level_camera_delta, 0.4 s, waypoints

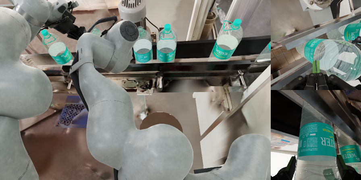R -211 642 612, -47 73 50, -69 5 -72, 87. L -282 608 635, 53 84 8, 81 -48 -33, 0. Camera 860, -7 87 49, 100 8 0

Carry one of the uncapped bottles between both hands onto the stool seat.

R485472496501501500461 L527486486496501502501
